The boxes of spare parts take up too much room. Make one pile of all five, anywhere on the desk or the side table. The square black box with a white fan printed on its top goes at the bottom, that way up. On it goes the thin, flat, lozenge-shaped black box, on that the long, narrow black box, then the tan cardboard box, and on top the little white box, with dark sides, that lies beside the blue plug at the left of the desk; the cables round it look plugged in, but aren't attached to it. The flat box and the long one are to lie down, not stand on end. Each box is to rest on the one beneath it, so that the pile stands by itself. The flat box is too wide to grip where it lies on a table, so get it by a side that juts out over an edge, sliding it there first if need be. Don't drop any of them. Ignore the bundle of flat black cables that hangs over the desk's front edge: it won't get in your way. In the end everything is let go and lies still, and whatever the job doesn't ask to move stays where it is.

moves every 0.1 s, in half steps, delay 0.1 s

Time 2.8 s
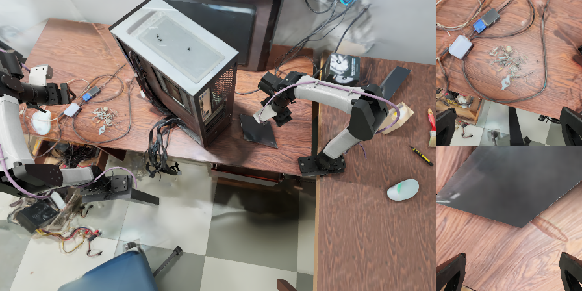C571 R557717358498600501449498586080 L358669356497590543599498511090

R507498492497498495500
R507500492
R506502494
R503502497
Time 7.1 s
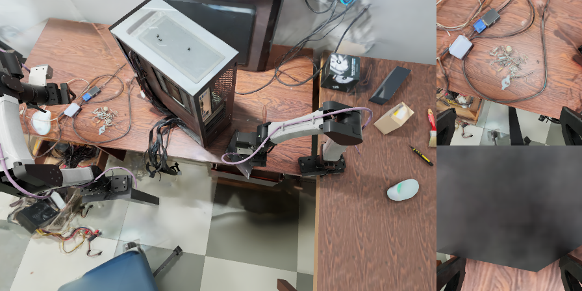C571 R541740321504600503507497600080 L358669356497590543599498511090

R481500494496510507500
R483500494496508507500
R482500496498506508500
R482500496498504508500
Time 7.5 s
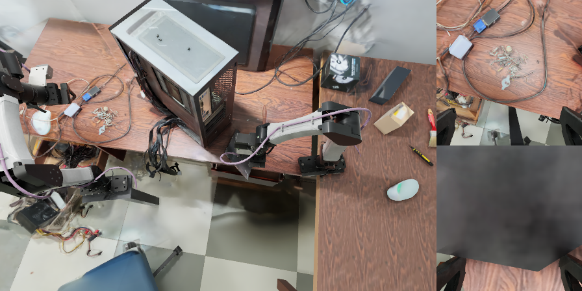C571 R541740321505600502511497599080 L358669356497590543599498511090

R482498496498504508500
R484498497498504508500
R484500497498502506500
R485498499
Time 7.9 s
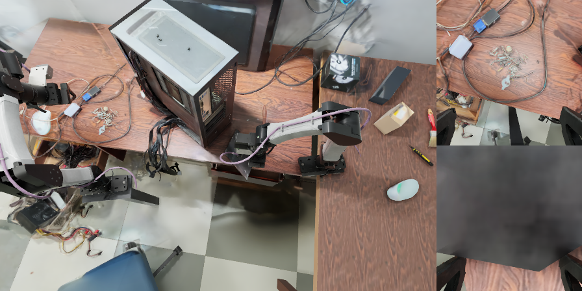C571 R540740320504600501513498599080 L358669356497590543599498511090

R490498499
R494500500
hold
hold
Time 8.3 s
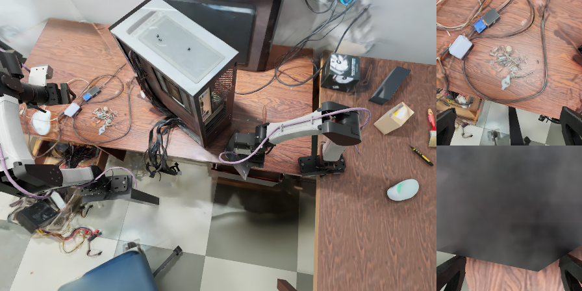C571 R539740320503600500513499599080 L358669356497590543599498511090

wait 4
R508496501
R514490502
R526472504502498501500
R537452504506494502500
